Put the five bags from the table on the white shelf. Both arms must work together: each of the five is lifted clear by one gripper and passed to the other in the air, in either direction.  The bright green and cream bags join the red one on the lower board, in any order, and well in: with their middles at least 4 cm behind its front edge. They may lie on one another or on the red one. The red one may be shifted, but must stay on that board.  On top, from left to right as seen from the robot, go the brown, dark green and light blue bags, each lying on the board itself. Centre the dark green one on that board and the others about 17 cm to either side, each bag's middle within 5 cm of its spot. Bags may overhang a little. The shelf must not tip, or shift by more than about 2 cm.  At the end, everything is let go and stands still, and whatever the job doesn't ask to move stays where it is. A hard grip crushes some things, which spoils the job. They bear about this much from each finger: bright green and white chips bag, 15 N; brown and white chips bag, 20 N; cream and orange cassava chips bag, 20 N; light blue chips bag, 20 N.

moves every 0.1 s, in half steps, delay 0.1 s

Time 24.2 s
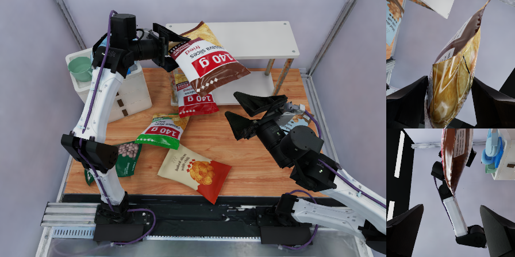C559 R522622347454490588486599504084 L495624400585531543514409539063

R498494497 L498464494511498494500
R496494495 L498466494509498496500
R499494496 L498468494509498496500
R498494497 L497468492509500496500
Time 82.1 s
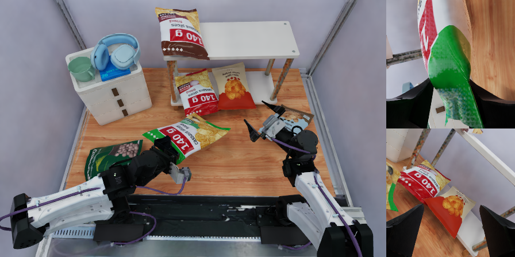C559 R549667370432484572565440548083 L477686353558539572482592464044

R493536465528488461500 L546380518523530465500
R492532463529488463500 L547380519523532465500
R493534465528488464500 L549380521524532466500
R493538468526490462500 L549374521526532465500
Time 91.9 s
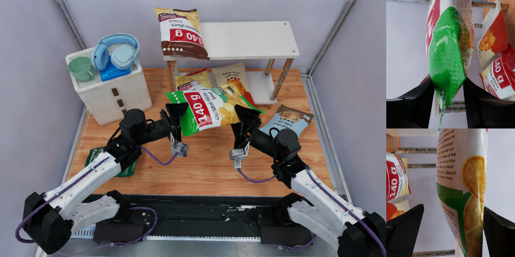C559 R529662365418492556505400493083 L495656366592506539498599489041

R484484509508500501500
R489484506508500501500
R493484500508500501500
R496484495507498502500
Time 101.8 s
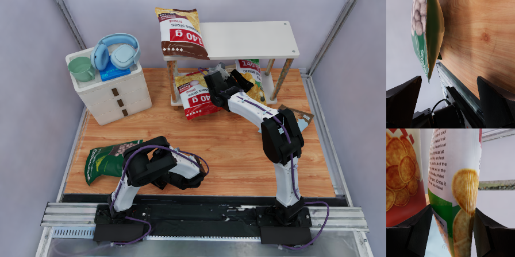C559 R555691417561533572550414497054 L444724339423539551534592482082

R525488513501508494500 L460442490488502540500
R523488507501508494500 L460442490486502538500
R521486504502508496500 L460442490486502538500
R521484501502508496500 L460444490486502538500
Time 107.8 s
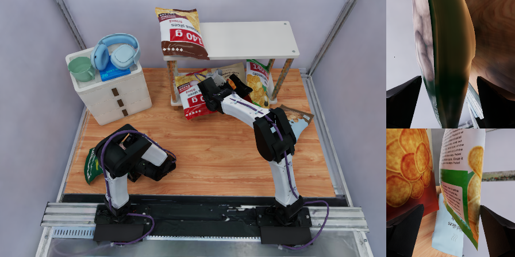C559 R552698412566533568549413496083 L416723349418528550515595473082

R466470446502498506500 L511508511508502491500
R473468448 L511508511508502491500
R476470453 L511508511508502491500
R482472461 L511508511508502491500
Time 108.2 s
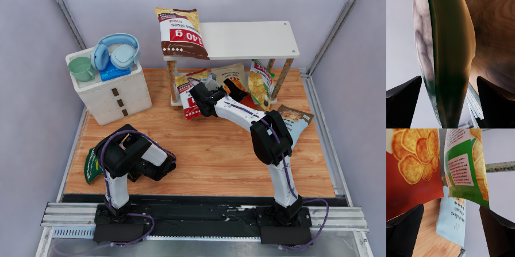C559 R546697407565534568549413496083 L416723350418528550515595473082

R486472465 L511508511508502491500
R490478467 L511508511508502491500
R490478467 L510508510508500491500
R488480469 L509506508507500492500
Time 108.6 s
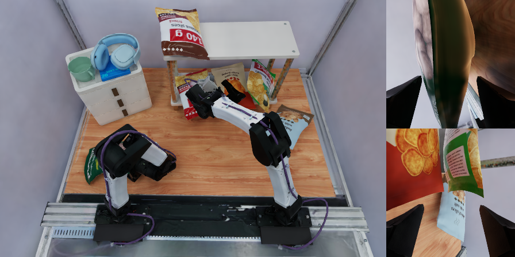C559 R543695404565533568550413495083 L417723350418528551515595473082

R487482467 L508506507507500492500
R488482469 L508506507507500492500
R492486473 L506506505505500494500
R496488478 L506506505505500494500
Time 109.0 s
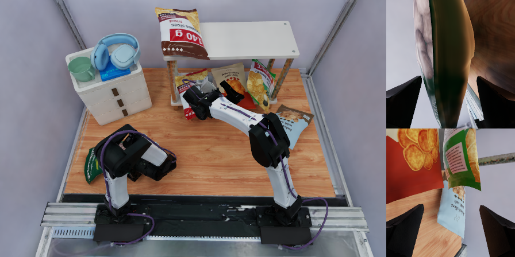C559 R541693401565533568550414495083 L417723350419527551516595474082

R498490481 L506506505505500494500
R499492483 L506506505505498494500
R498492484 L506506505505498494500
R498492484 L506506505505498494500
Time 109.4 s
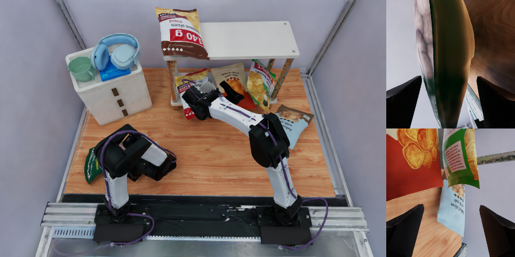C559 R541693401565533568550414494083 L417723350419527551516595474082

R498492484 L506506505505498494500
R498492484 L506506505505498494500
R496492485 L506506505505500494500
R496492485 L505504504505500494500
R497492487 L505504504505500494500
R500492490 L505504504504500495500
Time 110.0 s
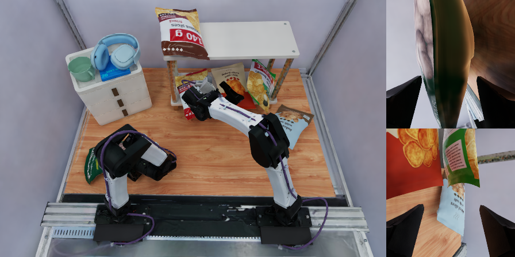C559 R541693400565534568550414495083 L417723351419528552516595475082

R500492490
R500492490
R500492490
R500492490
R500492490
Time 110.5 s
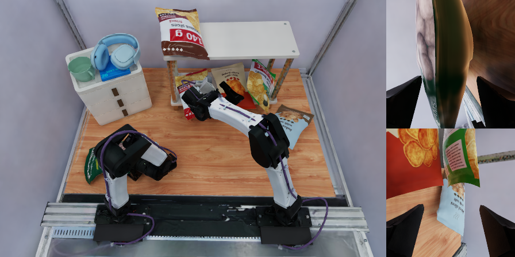C559 R541693400565534568550414495083 L418724351419528552517596476082

R500492490
R500492490
R501492492
R501496494 L498498497
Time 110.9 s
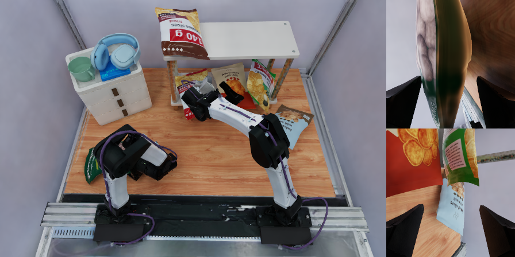C559 R541692400565534568550413495083 L418724351420528552519596477082

R502502496 L498498497
R502508499 L498496497
R502510499 L498496497
R502510499 L498496497
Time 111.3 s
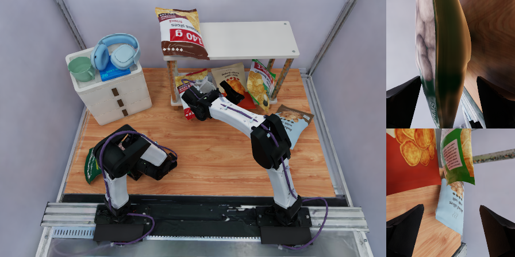C559 R541691399564534569551414494083 L418724351420529552520595477082

R502510499 L498494497
R502510499 L498490497
R502510499 L498490497497500502493
R502510499 L498490497497500502493
R502510499 L496492498498500504486
R500510497 L496492498496500505486
R502508499 L496492498496500505486
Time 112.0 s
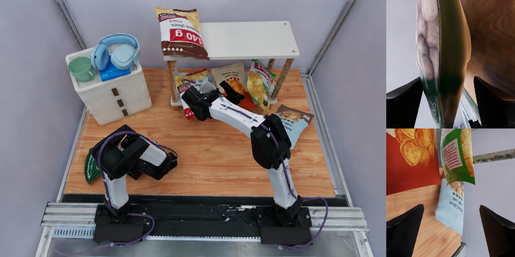C559 R541691399565534569551414494083 L418724351420530552521595477071

R500506500 L496492498496500505486
R500506500 L496492498496500505486
R498504501 L496492498496500505486
R498504501 L496492498496500505493
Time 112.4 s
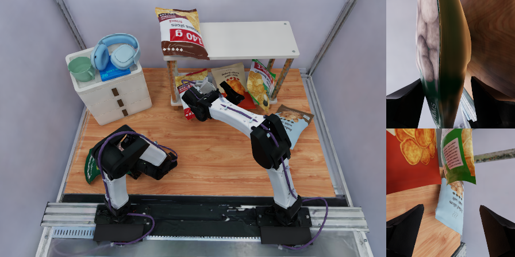C559 R541691399565534568550414495083 L418724351420530552521595477065

R500504500 L496492498496500505493
R502490493496498511500 L504474489496500505493
R506476485493498520500 L511458481
R511458474491496534500 L519428478
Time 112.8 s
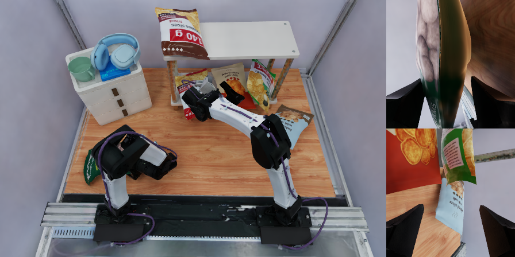C559 R541691399564535568551414496083 L418723350419531550521595475065

R513444467492496546500 L520404477
R513446467492496552500 L511390484
R515456471490496553500 L500384487502502506490
R510480480489496541500 L493406490497502510490
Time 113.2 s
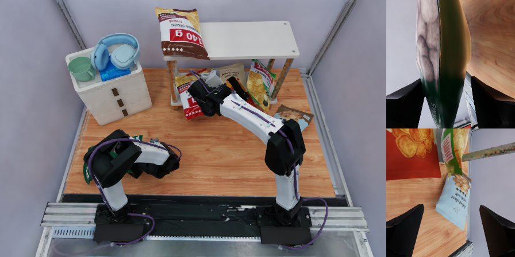C559 R543681394554547569567426498083 L421712348420532551523595478065

R504488482488496544500 L504412495493518508490
R498486481488496547500 L516414501492534503490
R499480478489496554500 L525416506493548498490
R500468477492496559500 L530418513492554493490
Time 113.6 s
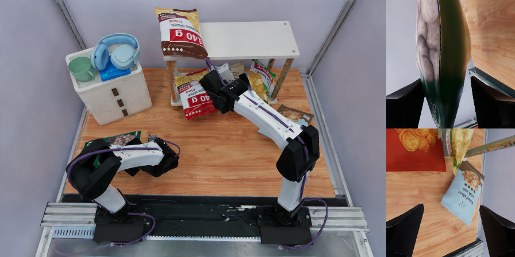C559 R545677390543560567581441501083 L422700347424534556524594476065

R495460481495496562500 L529428515492556496490
R491458482496496564500 L533434520493556498490
R485460484494494565500 L538442524495558496490
R481460485494494565500 L543446527498558494490
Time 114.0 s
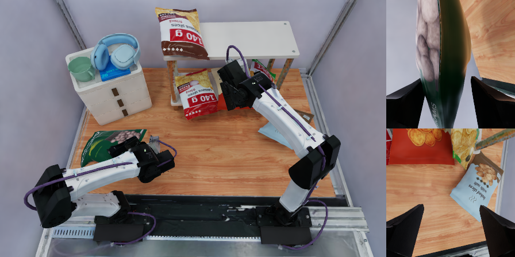C559 R548672386526571565593464501083 L425690347444541572525591468065

R477458487494494565500 L549450528501558492490
R475454487494492565500 L552452528503558490490
R475452487495492566500 L557454529507558490490
R473450485495490566500 L562454531510558490490
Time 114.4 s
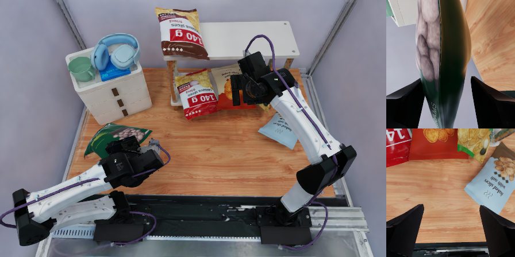C559 R549667383506578563600491501083 L428684349468545583522589460065

R471448485495490566500 L569456531513558490490
R469446486495488566500 L572458531516558491490
R467446487495488566500 L579460530518558491490
R467446487493488566500 L583456530521558489490
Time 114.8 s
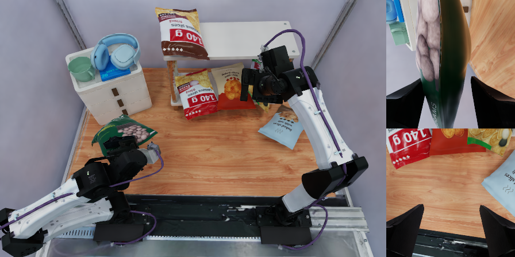C559 R549662380485579560598519500083 L433678350494543590517589458064

R467444487493486566500 L586448530527558487490
R466440486493484566500 L590440529531556484490
R466440486493484566500 L596434527534556482490
R467438483495482566500 L599428525537558479490
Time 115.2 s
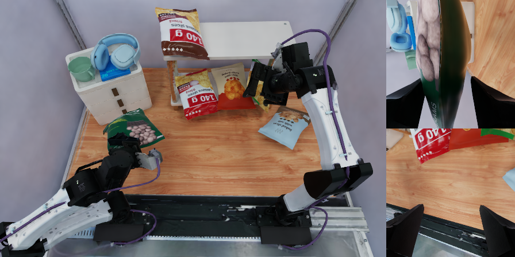C559 R549658378465576555590544497083 L440675352518537591509592461064

R465436481495482566500 L604422521540558477490
R467434480495480566500 L605416518543558474490
R467440480493480563500 L608408513545560473490
R468448482489478561500 L610404509547560472490
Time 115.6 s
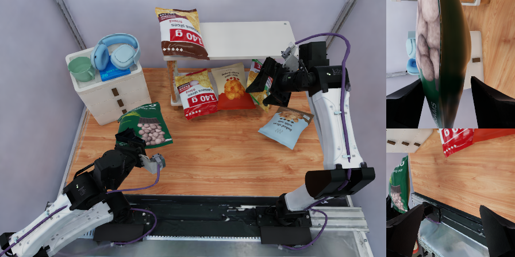C559 R548651376444565551575566496083 L450671354539528588503595468064

R468454482489478559500 L608398503547560469490
R471460482488478557500 L610394499548562468490
R473464485486478554500 L608394493547564466490
R477460487489478551500 L608396490546564468490
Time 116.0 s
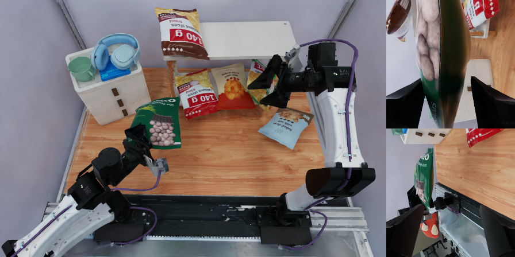C559 R546646373428554545558582494083 L461666355560516578503597478064

R479458489492478549500 L606398484544566469490
R481464489490478546500 L603396477544568469490
R484470492488480544500 L597394471544568469490
R485470494489480541500 L590394466543570467490
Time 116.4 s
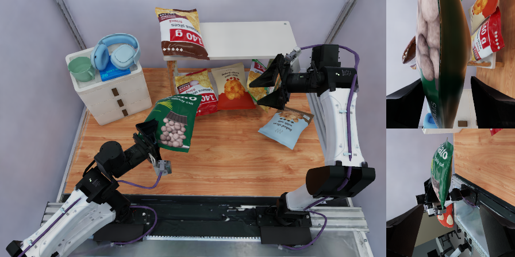C559 R544641370418542538543590493083 L473662355578506562506598483064

R488476497489480539500 L584394461543570467490
R489476499491482537500 L577398456543570470490
R493480500493484533500 L563404454539564472490
R495484504493486528500 L550408454536556475490
